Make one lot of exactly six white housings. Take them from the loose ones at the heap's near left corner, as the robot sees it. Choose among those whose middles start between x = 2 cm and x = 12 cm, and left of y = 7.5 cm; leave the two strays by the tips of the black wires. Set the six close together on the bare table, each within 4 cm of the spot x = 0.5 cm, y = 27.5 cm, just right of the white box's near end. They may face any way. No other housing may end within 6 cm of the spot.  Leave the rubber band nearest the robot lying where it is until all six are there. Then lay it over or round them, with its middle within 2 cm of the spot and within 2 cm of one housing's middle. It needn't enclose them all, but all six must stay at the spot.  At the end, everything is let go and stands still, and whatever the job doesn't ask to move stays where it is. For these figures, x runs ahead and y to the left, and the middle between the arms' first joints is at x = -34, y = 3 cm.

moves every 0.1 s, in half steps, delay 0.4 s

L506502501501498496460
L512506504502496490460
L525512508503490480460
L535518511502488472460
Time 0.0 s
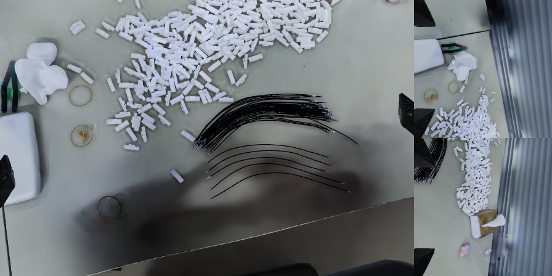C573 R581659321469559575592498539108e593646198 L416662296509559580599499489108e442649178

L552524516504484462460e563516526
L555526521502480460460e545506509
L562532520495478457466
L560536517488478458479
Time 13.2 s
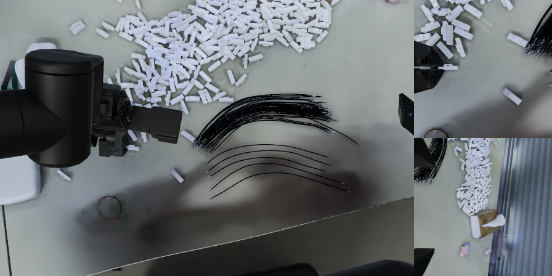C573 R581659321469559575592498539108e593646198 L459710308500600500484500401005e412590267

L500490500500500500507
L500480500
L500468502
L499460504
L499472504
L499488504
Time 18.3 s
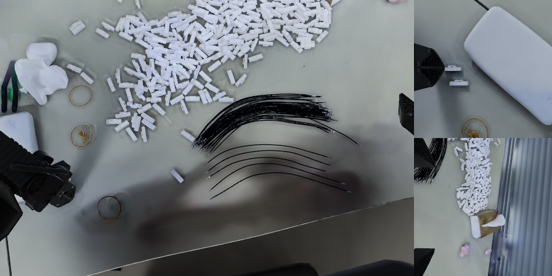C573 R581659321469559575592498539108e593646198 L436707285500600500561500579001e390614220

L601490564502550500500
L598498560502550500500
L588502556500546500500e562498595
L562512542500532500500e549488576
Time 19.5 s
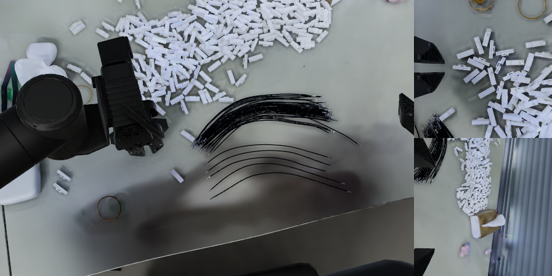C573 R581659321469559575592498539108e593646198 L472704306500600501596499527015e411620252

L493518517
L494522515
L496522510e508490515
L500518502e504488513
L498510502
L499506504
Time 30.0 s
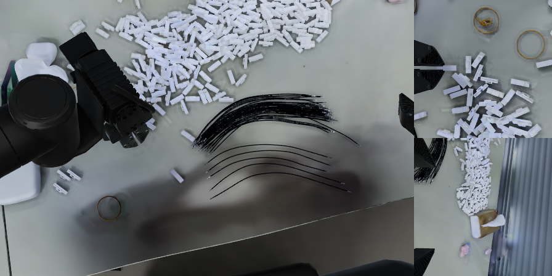C573 R581659321469559575592498539108e593646198 L466704310500600500581500558007e407613253

L449496450500484500500
L438500432500480500500
L431504424498476500500
L433506425498476498500
L440510432500480498500
L447512439498482500500
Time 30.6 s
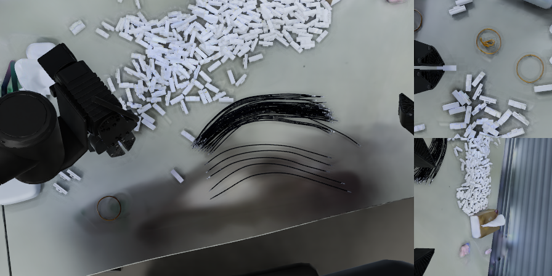C573 R581659321469559575592498539108e593646198 L459702304500600501576499565007e401612246

L463514454498488500500
L473516465498492500500
L485518477
L494518485500498500500
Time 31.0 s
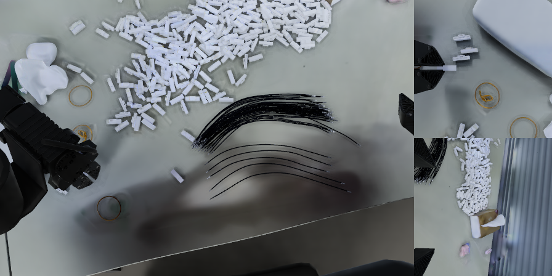C573 R581659321469559575592498539108e593646198 L445703291500600501564499577007e391608232

L499524492
L499532492
L501524492498500500514
L501514492498500500509
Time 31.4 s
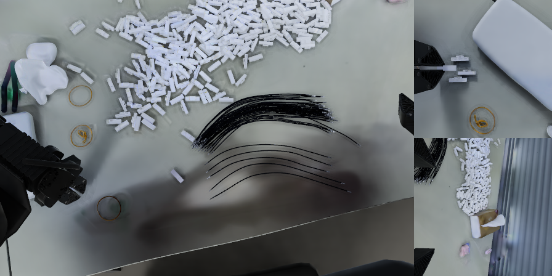C573 R581659321469559575592498539108e593646198 L440706286500600501560499580007e388607227

L503506494498500500506
L503506494
L503504494
L501504494
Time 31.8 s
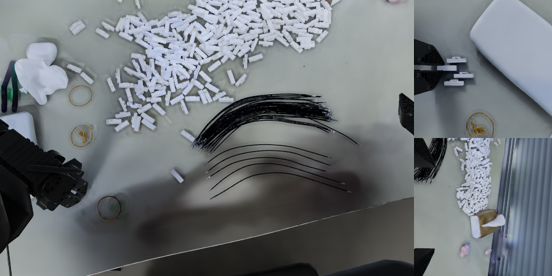C573 R581659321469559575592498539108e593646198 L440709286500600501560499580012e389608227

L503504496
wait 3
L500488498
L500474498
L511470510
L523472524
L548478542
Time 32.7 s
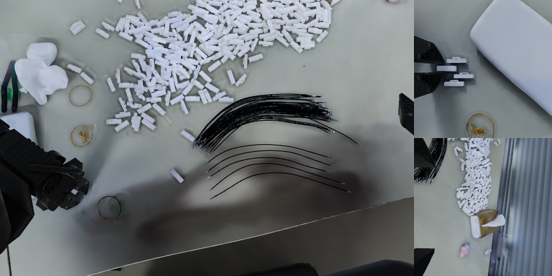C573 R581659321469559575592498539108e593646198 L440710285500600500560500580015e389608227

L564478555
L580482569
L588484574502498500500
L593490577
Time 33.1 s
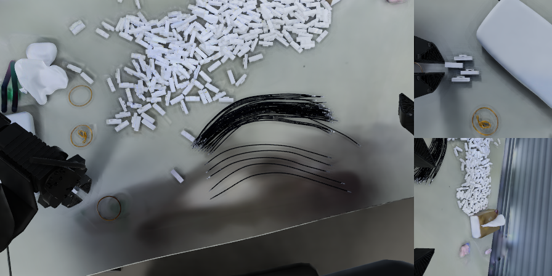C573 R581659321469559575592498539108e593646198 L443705287500600499560501580015e390608230

L593494577502498498500
L580500571
L571502564502496500500
L550508546
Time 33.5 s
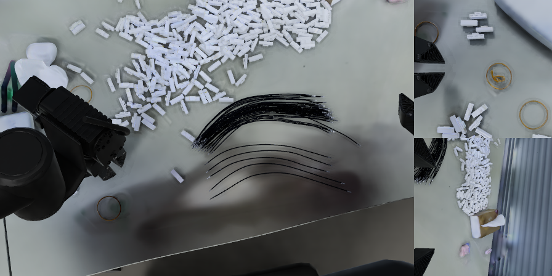C573 R581659321469559575592498539108e593646198 L459703299500600499559501580015e400614243

L538510532
L513508518e517488521
L505502509e504484513
L495496507
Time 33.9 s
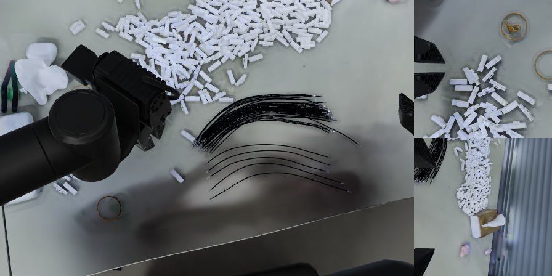C573 R581659321469559575592498539108e593646198 L475704311500600500558500581015e413619255

L497498504
hold
L499498504
L499498504
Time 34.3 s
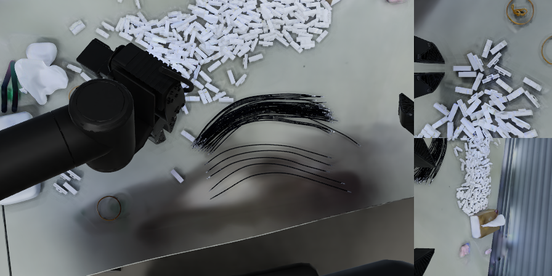C573 R581659321469559575592498539108e593646198 L478705314500600500558500582015e418618259

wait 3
L489508506
L480516513
L480520511
L489522504
L496520497
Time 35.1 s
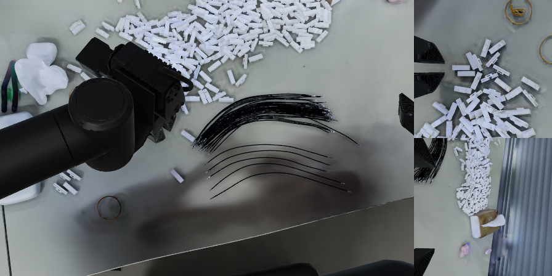C573 R581659321469559575592498539108e593646198 L478705314500600500558500582015e418618259

L501518494e503496505
L503510496500502500495e501492506
L500502500500502500495
L500502498500500500495
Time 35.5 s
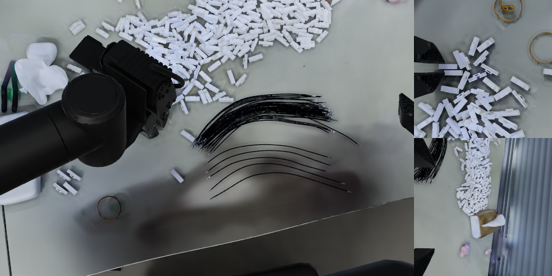C573 R581659321469559575592498539108e593646198 L475708317500600501557499582015e417618259

L500502498500500500495
L501502496500500500495
L501502496500500500495
L501502496500500500495
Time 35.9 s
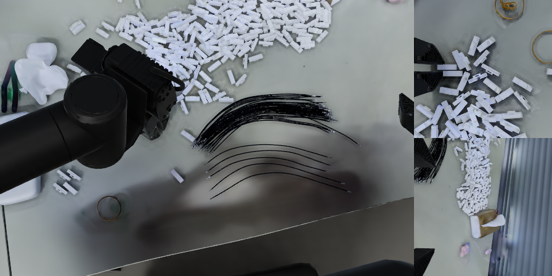C573 R581659321469559575592498539108e593646198 L475710317500600501558499582011e418617260

L500502498500500500495
L500502498498500500495
L500492498498500500507
L500482498
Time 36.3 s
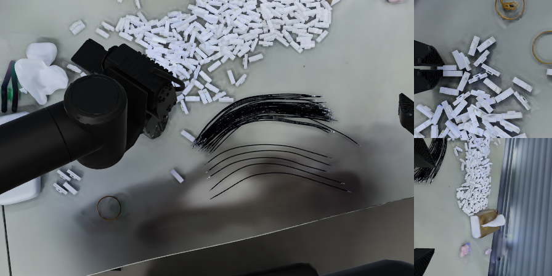C573 R581659321469559575592498539108e593646198 L475710317500600501558499582006e418617260

L502468500
L501460506
L501470506
L499486506
L499494504
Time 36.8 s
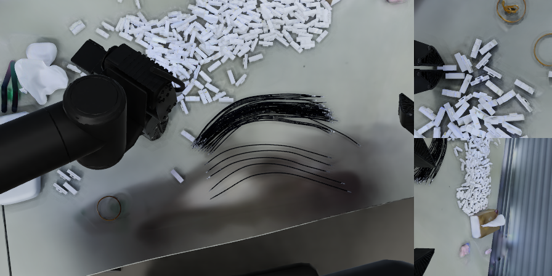C573 R581659321469559575592498539108e593646198 L475708315500600500558500582007e417617260

L499496504
L499496504
L499496504
L499496504
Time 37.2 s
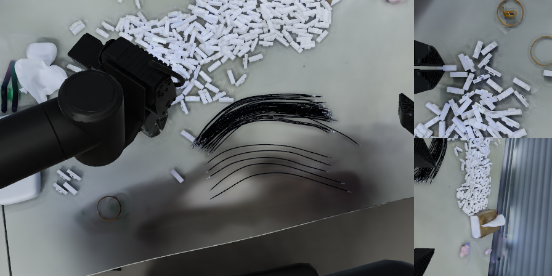C573 R581659321469559575592498539108e593646198 L475704316500600500558500582007e416615260

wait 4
L484496487
L470492473
L443494453500502500500
L429498438500504500500
L416506428
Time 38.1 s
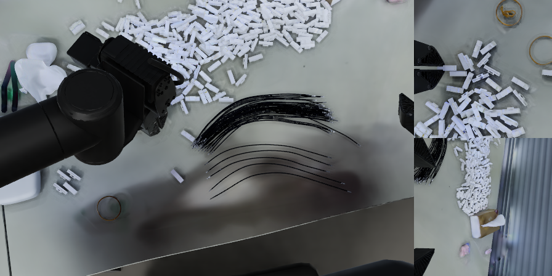C573 R581659321469559575592498539108e593646198 L475704316500600500558500582007e415615259

L421508425500504500500
L430512430
L439514438498504500500
L457516453
